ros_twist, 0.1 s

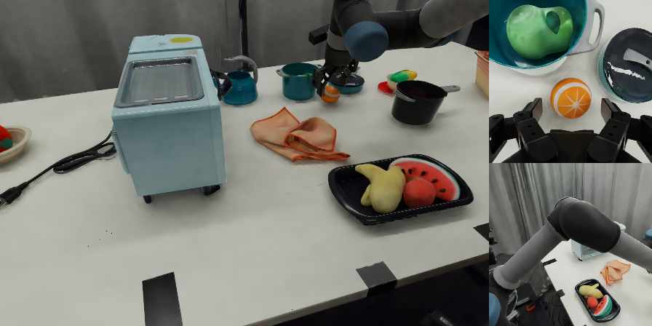R 830 -178 50, 29 -17 -94, 3 -98 19, 72. Camera 146 386 434, 74 -30 -61, -40 -92 -4

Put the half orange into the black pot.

twist: {linear: {x: 0.015, y: -0.004, z: -0.052}, angular: {x: 0.00, y: 0.00, z: 0.00}}
gripper: {position: 0.072}
